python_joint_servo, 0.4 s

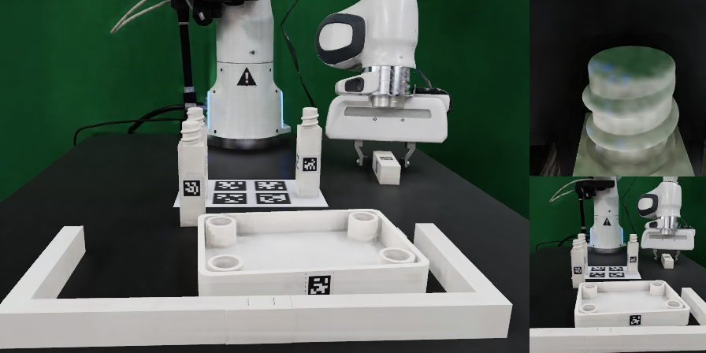R joints 69 28 -7 -168 24 200 97, 197 221 17, 18 -4 -98, 21 98 -1, 51. Camera 1004 -89 232, -95 13 -28, 13 99 1
arm.servo_j([1.211, 0.492, -0.117, -2.927, 0.416, 3.482, 1.698])
arm.gripper.move(0.051)

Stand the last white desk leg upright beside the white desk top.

arm.servo_j([1.206, 0.472, -0.115, -2.936, 0.414, 3.474, 1.692])
arm.gripper.move(0.052)
